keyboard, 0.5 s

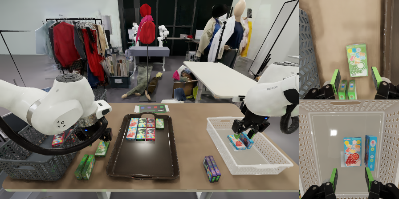R 432 455 443, 0 100 9, 100 0 3, 58. L -229 476 416, 0 99 17, 100 0 -1, 64. Camera 532, 0 51 86, 100 0 0

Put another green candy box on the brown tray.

R> x1 L> f32 w7
